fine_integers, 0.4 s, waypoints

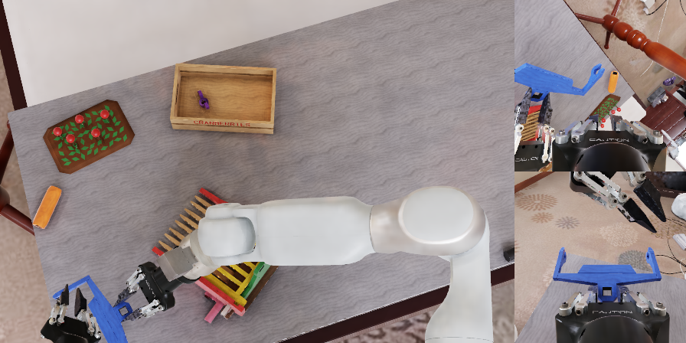R 390 214 175, -17 75 -64, 95 29 8, 30. L 429 276 271, 80 1 -60, 40 74 54, 21. Camera 164 15 1458, 32 -8 -95, -25 -97 0
38976,21445,17521,-13807,-19367,-7438,2981,42894,27578,27073,8055,21006,4167,2062

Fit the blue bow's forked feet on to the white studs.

37449,15948,21374,-10637,-23122,-6311,0,42461,21463,34100,9213,22976,473,2532
